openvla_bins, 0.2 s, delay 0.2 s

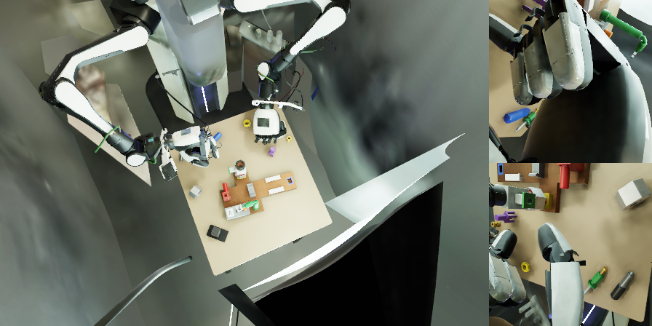R -107 -13 1373, 51 16 85, -76 54 36, 24, tips 43 99 65, 46 48 71, 22 75 5, 35 74 -9, 46 75 -28. L 98 -110 1539, -24 22 95, -16 95 -26, 15, tips 39 -94 70, 39 -52 72, 22 -73 14, 36 -74 -2, 51 -73 -16. Camera 1452, 0 -28 -96

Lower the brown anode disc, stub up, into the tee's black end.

128 128 128 128 128 128 82 128 128 128 128 128 128 128 128 128 128 128 128 128 128 128 129 128 103 126 122 117 14 128 128 128 128 128 128 128 128 128 128 128 128 128 128 128
